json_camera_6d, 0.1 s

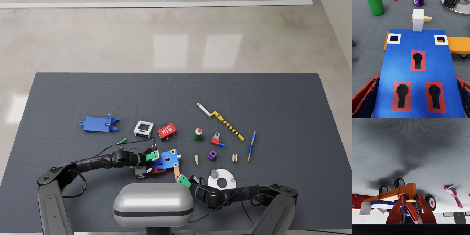R 20 319 1129, -58 -4 81, -57 74 -37, 18. L -74 218 1189, 77 16 62, 19 87 -45, 86. Camera 1208, 2 -45 -89
{"right": {"position": [0.020, 0.319, 1.129], "rotation": [0.587, 0.674, 0.450, -0.567, 0.738, -0.366], "gripper": 0.018}, "left": {"position": [-0.074, 0.218, 1.189], "rotation": [0.615, -0.466, -0.637, 0.192, 0.871, -0.452], "gripper": 0.086}}

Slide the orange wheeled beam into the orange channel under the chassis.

{"right": {"position": [0.021, 0.316, 1.132], "rotation": [0.588, 0.672, 0.450, -0.566, 0.739, -0.365], "gripper": 0.001}, "left": {"position": [-0.074, 0.218, 1.189], "rotation": [0.616, -0.466, -0.635, 0.192, 0.871, -0.453], "gripper": 0.045}}
